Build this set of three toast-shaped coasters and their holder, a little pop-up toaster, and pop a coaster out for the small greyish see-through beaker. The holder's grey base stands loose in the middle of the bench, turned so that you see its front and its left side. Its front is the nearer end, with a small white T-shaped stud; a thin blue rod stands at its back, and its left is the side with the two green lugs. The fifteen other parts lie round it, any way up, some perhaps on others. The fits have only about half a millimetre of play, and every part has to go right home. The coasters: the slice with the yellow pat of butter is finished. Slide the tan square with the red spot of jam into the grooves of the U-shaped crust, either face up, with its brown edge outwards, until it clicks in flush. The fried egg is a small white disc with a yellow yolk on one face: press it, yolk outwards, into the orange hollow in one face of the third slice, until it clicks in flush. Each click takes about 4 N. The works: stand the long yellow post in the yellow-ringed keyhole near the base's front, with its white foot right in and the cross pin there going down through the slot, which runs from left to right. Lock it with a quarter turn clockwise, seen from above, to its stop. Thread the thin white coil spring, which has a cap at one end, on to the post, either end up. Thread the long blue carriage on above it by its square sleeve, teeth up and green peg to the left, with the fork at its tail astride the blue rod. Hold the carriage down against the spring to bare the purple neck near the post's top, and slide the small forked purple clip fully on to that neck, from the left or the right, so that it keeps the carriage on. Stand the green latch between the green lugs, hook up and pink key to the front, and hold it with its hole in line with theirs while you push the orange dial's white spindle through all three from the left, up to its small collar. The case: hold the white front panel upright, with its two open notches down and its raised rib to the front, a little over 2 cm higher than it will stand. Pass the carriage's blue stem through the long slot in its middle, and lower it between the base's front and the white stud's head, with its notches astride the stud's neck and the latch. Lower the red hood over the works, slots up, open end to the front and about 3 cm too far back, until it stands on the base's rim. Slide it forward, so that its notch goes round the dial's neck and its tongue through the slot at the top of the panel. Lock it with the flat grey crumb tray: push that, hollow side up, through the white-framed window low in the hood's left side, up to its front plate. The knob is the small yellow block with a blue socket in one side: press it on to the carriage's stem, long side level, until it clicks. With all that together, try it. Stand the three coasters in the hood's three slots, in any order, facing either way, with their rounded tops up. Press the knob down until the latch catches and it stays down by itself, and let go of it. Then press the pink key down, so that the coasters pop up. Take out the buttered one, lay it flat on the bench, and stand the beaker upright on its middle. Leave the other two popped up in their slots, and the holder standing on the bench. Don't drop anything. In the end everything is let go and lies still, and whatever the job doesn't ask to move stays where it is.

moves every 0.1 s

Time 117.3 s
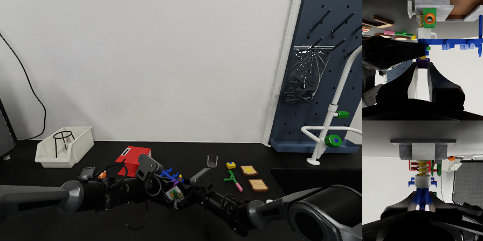C523 R498611368432510573427499432020 L493607362564541565429500571013

L498497500
L499498500
hold
hold
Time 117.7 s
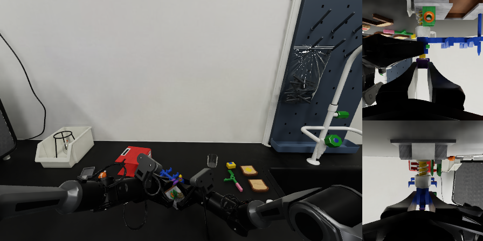C523 R498611368432510573427499432020 L493606362565540565429500571013

hold
L501498500500501499490
L501497501501502499490
L504497501
L506499502
L505499502
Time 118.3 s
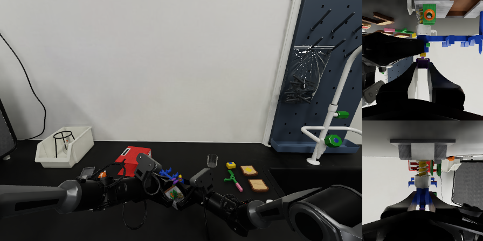C523 R498611368432510573427499432020 L493605362566539564430500571013

L504499502
L503500502
L503500502
L503500502
L503500502
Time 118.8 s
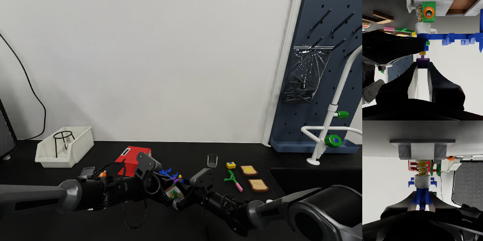C523 R498611368432510573427499432020 L493605362566539565430500571013

L502501502
L502502501
L501502500
L501502499
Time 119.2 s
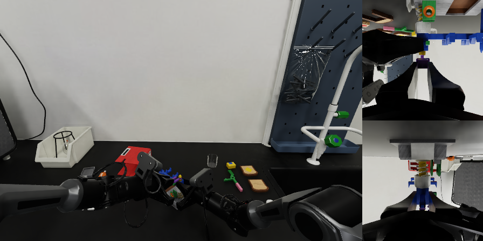C523 R498611368432510573427499432020 L494605363566539565430501571013

hold
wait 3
L500501501
L500501502
L501500502
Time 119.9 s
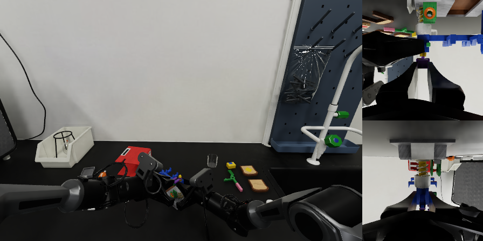C523 R498611368432510573427499432020 L494606363566539564430501571013

L502499502
L502499502
L502499502
L502499502
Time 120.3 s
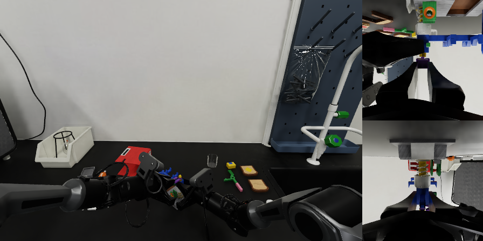C523 R498611368432510573427499432020 L495606363566539564430500571013

L502498503
L502498502
L502498502
L502499502
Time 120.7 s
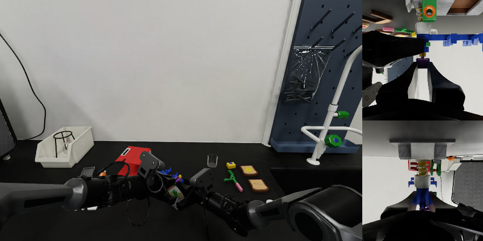C523 R498611368432510573427499432020 L495606364566539564430500571013

L502499502
L502499502
L502498502
L502498502
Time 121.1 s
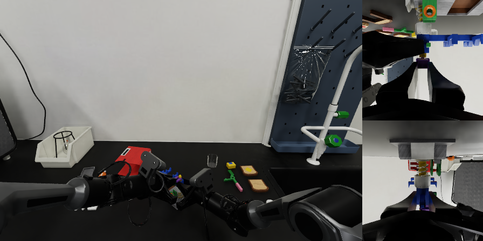C523 R498611368432510573427499432020 L496606364566539564430500571013

L501498501
L500498501
L500498501
L500498501
L500498501
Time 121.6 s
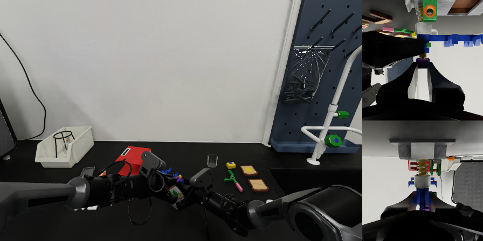C523 R498611368432510573427499432020 L496606365566539564430500571013

L500498500
L500498500
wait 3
L501498501
L502498502
L503498503
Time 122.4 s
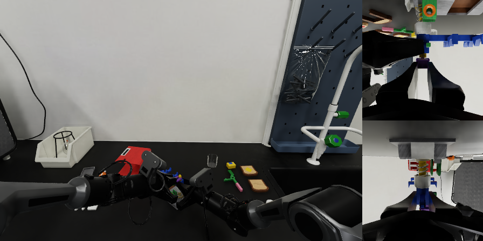C523 R498611368432510573427499432020 L496606365565540564430500571013

L504499503
L504499503
L504499503
L504498503
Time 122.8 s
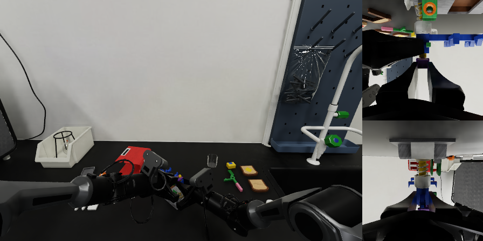C523 R498611368432510573427499432020 L497606366565540564430500571013

L504498503
L504498503
L504498503
L503498502
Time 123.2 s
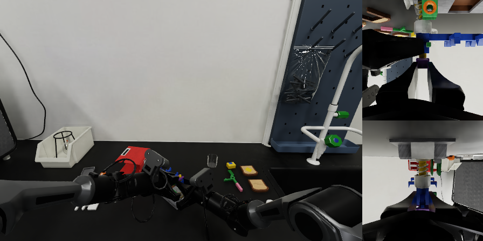C523 R498611368432510573427498432020 L498606367565540564430500571013

L503498502
L502498501
L502498501
L502498501
L502499501
L502499501
L502498501
L501499501
hold
R499498499 L499499500
R499495499 L496499499
R500495499 L496499499
R499495499 L497499499
R499495499 L498499499
R499495499 L498499499
R500495500 L497499499
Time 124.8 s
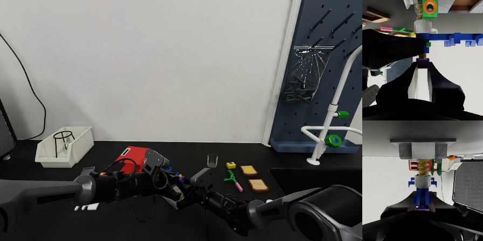C523 R498611368432510573427498432020 L498606367565540564430500571013

R499495499 L498499499
R500495500 L499499498
R499496500 L499499498
R500496500 L499499498
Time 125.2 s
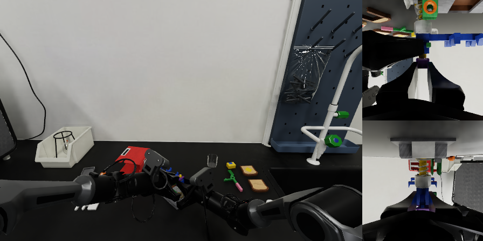C523 R498611368432511573427499432020 L498606367566540564430500572013

R500496500
R500497500
hold
R500500501500501501514 L500500500500500500514
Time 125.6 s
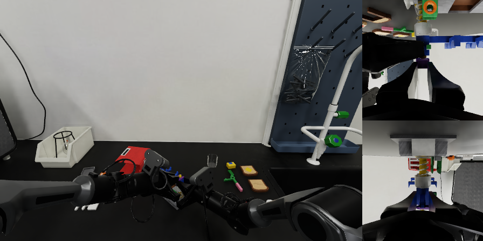C523 R498610368432510573427499432020 L498606366566540564430500572013

R500500501499501501511 L500500500500500500511
R500499501500501500508 L500500500500500500508
R505499503
R506498504 L499503501
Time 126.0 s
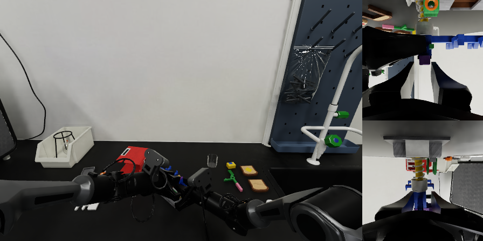C523 R496611367431511572428499431030 L498605366567539564431500572023

R505498503 L499503501
R504498503 L499503501
R503498503 L499502501
R503498502 L499502501
R502498502 L499502501
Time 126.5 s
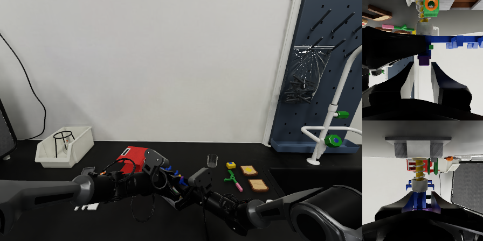C523 R497611367432511572427499431030 L498605366566539564431500572023

R502498501 L499502500
R501498501
R501498501
R501498501
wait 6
R508498492 L494497495
R517497485 L489494490
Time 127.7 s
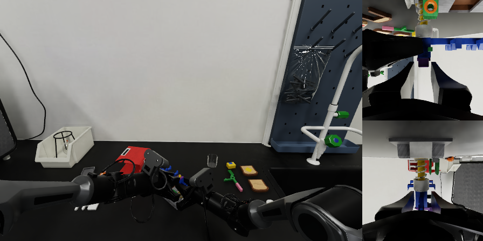C523 R499611366432512573427499432030 L497606365566540564430500572023

R523496479 L485490485
R523494477 L484486484
R518481482504500501500 L485485485
R514468488506500502500 L488486486
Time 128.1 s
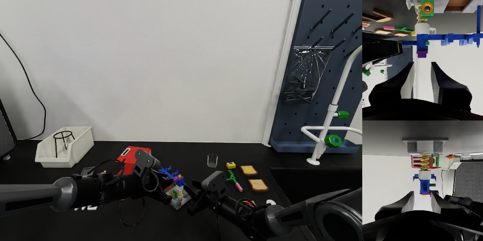C523 R507606361434510574425499433030 L492602361565540565430500571023

R509465493507500503500 L490489488
R516463500507504501500 L488483484502500498515
R524463505506507499500 L484476479503499498515
R527472509501512493500 L483471476503496497507
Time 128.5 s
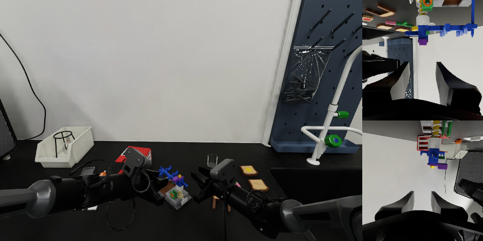C523 R512591361437501578422505437030 L487595355565537566429499571037

R527483512496515488500 L484470477503493496500
R527495514491517486500 L483473478501488496500
R528498516489518486500 L482475480499485496500
R529501518487518487500 L482476479497486495500
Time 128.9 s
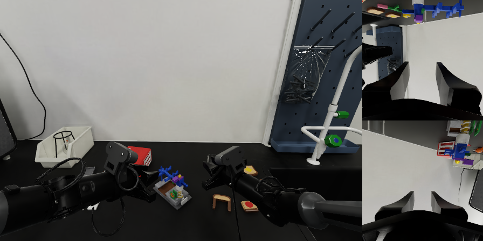C523 R523587366455514588413513453030 L480584348557532576420501560037

R530503520485517488500 L482476478495487494500
R529507519483516489500 L483475477494489493500
R528509518482515490500 L484475477493490492500
R519509512487510493500 L491486485494494494500
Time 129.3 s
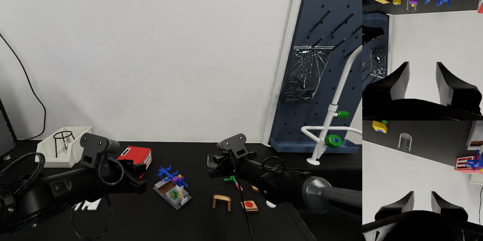C523 R532587372474533591407517467030 L473572341548530582412512547037

R519511512486508494500 L491487485494496494500
R521514515484509494500 L490483484494497494500
R517514513486507494500 L494485487495498496500
R519521514483507495500 L494480488495499494500
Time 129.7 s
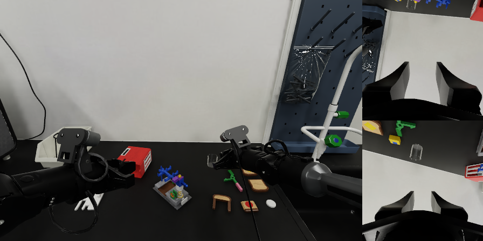C523 R538587376484545588405516474030 L469567334546533582411523540037

R521526515481507495500 L490475488495497492500
R517523512484506495500 L493480492498498494500
R519526511481506496500 L491477492497498492500
R521528513479506496500 L489474490496498490500
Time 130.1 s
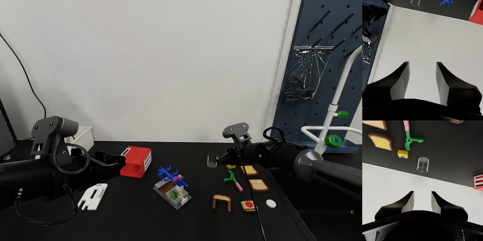C523 R543590380490557581404515478030 L466561329547533582413533536037

R517524509483504497500 L493481495497499493500
R517528508481503498500 L493479494497500492500
R518531508479503498500 L491478493496500491500
R519534509476503499500 L489474491495500489500
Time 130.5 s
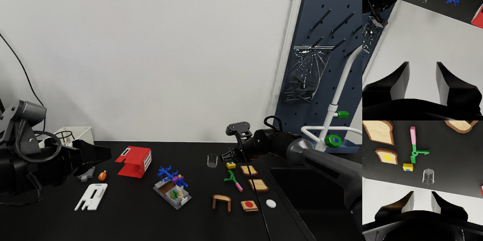C523 R550597385494573568402510481030 L461551322550532580418547533037

R519537506475502499500 L489472491495501488500
R517539504477501500500 L490475493495501488500
R516541502479500500500 L492479494495502488500
R511531498485499499500 L496488501497502492500
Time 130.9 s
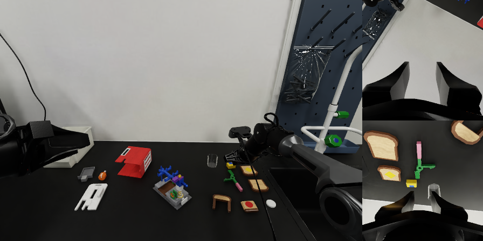C523 R555607389494584553402504482030 L457541316555528579426559531037

R507529495488499499500 L497492504499501495500
R504527494490500498500 L498494506500500497500
R504526494491500498500 L497494507
R504525493491500498500 L498495508499499498500
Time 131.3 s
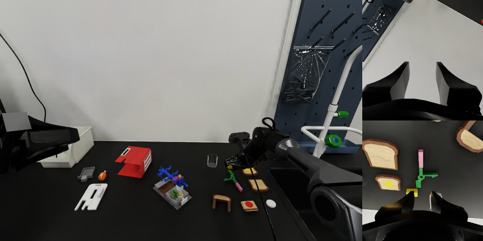C523 R556613390494587548402503482030 L455538313556524579428561532037

R505521493492500498500 L499497510499499498500
R504518493493500498500 L499499511
R504516492493500498500 L499499512499499497500
R503515492493500498500 L499499512499500497500
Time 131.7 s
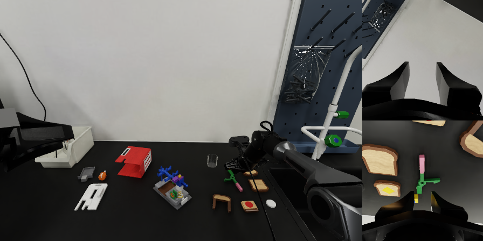C523 R557618390494589546402502483030 L455536312556522580428561533037

R504515493493500498500 L499499513
R504515493493500498500 L500501513
R504512492494500498500 L500502514497500498500
R503510491494500498500 L501502514498499498500
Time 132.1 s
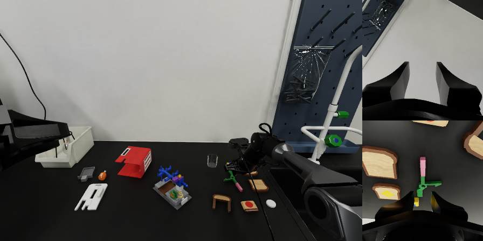C523 R557620391494589545402502483030 L454535311556521580429562534037

R503507490494500498500 L501503515498499498500
R503507490494500498500 L501503516497499498500
R503507490494500498500 L500504517497499498500
R503507490494500498500 L501505517497499499500
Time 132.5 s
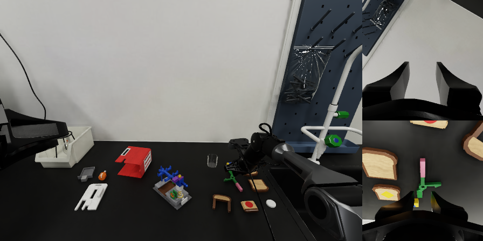C523 R557620390494590543402502483030 L454534311556520580429561534037

R502506492495500499500 L500503514
R502504495497500499500 L501502511
R502502498 L500502507
L500501503
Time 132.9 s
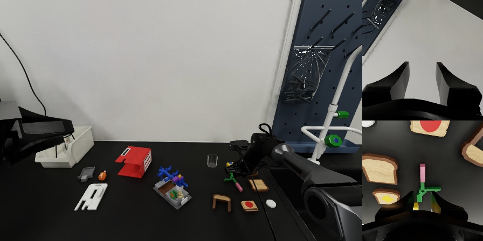C523 R557622388495591540402502482030 L454535314555521581429562532037

hold
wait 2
R500508500
R499514500
R499519501
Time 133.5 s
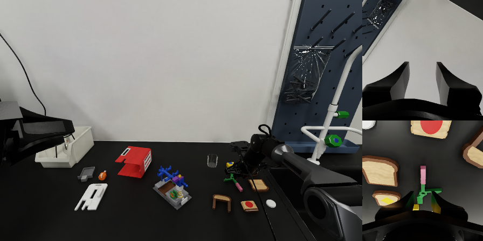C523 R558623388495592540402502482030 L454535314555521581429562532037

R499519501
R499516502
R499513502
R499511502
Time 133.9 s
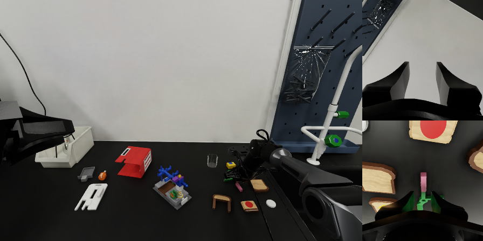C523 R558628388495592540401502483030 L454535314555521580429563532037

R499511501
R499511501
R499510501
R499507501
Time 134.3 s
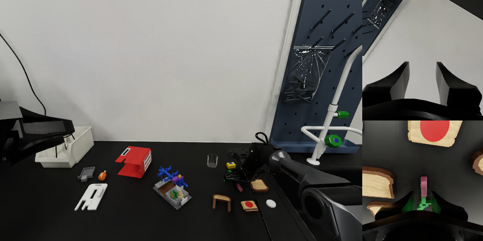C523 R558631388496592540401503483030 L454535314555521580429563532037

R499504501
R499503501
R499502500
R499502500
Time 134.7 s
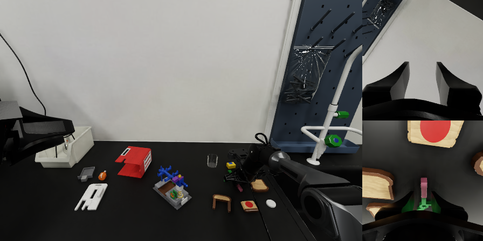C523 R558632388496592540401503483030 L454535314555521580429563532037

R499501500
hold
hold
hold
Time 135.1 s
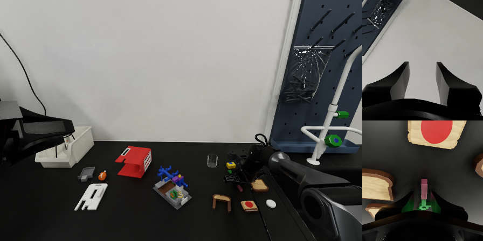C523 R558632388496592540402503483030 L454535314555521580429563532037

hold
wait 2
R499499500500499500471
R499499500500499500471
R500499500500500500485
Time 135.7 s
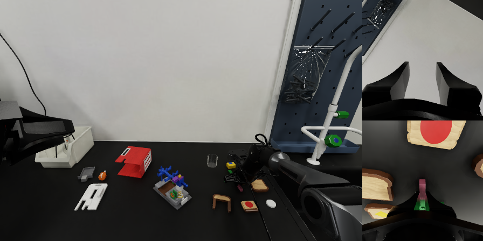C523 R558632388495592540402503482009 L454535314555521580429563532037

R500499500500500500492
R500499500500500500492
R500499500500500500492
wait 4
R500487500
R499475500
R491457495504498500492
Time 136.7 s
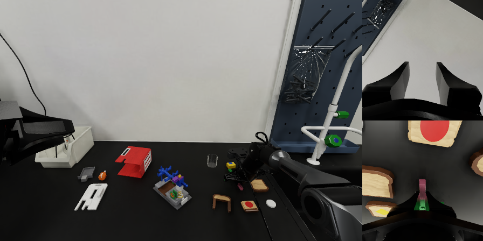C523 R558629388495592539402502482009 L454535314555521580429563532037

R484442491507497500492
R473436484509494501492
R462440478509490502492
R457449473508485504492
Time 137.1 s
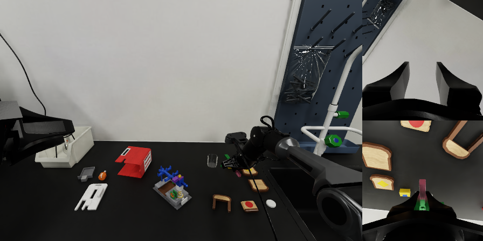C523 R551610385492588548403503477009 L454535314555521580429563532037

R454454472508481506492
R452456471509479507492
R450457471510478508492
R449458471511478508492
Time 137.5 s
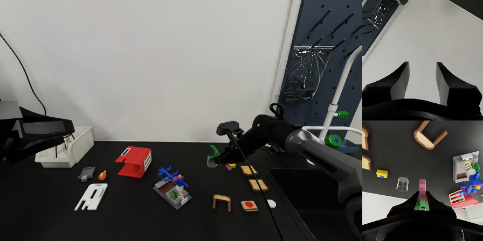C523 R535592373473581552411500454009 L454535314555521580429563532037

R448459472512478508492
R447460473512479508492
R447461474512480509492
R447462474513480509492
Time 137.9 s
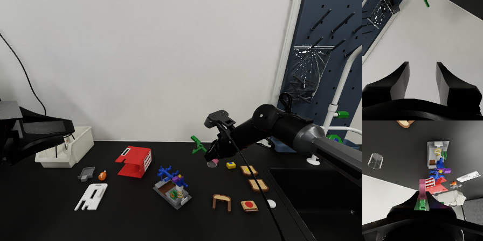C523 R521580364456573553423501436009 L454535314555521580429563532037

R447463473513480510492
R447464474513481510492
R447464474513481511492
R447465475513481511492
